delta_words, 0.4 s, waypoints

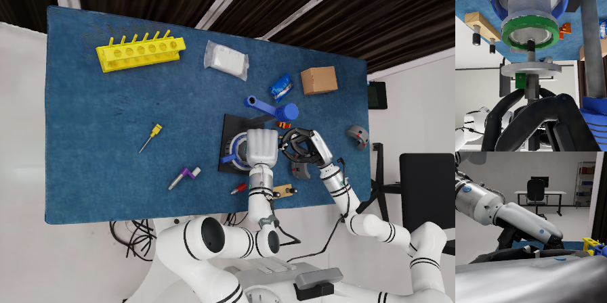R 490 711 68, -100 1 -5, -5 -1 100, 18, tips -9 99 114, -28 115 144, -26 72 85, -38 80 64, -56 81 57. L 492 773 68, 87 50 -3, 4 -2 100, 19, tips 22 97 108, 48 121 136, 41 79 83, 54 82 67, 68 86 54. Camera 967, 42 91 6, 91 -42 0

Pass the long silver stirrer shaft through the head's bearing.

R right 1 down 12 away 1 tipaway 0 close 18t500500500i500499500 L right 0 close 19t500500500i500500500
